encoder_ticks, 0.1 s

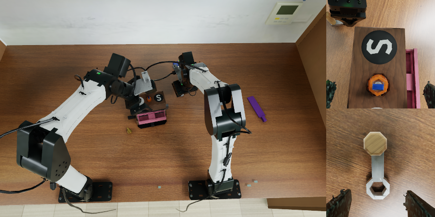R joints 11 122 86 -40 -3 -9, 444 -149 38, 24 10 -97, 36 -93 0, 56. L joints -24 97 78 -47 32 47, 324 11 178, 11 -62 -78, -98 -20 3, 93. Camera -46 -36 878, 43 -2 -90, -2 -100 2
2174,3431,3031,1596,2016,1949,56,1772,3152,2934,1515,2409,2587,93

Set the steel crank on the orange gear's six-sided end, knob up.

2178,3442,3014,1624,2021,1945,57,1789,3142,2958,1476,2417,2612,94
